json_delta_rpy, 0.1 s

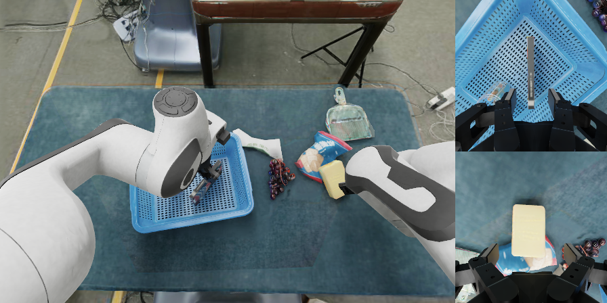R 481 -358 144, 24 14 -96, -52 85 0, 85. L 472 67 178, -1 -1 -100, -56 -83 2, 42. Camera 234 -24 853, 41 3 -91, 4 -100 -1

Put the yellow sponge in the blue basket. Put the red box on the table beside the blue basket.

{"right": {"position": {"x": 0.8, "y": -0.1, "z": -2.3}, "rotation": {"roll": 0.1, "pitch": -0.1, "yaw": -0.3}}, "left": {"position": {"x": 0.5, "y": -1.4, "z": -2.3}, "rotation": {"roll": 0.0, "pitch": 0.0, "yaw": 0.2}, "grip": 0.49}}
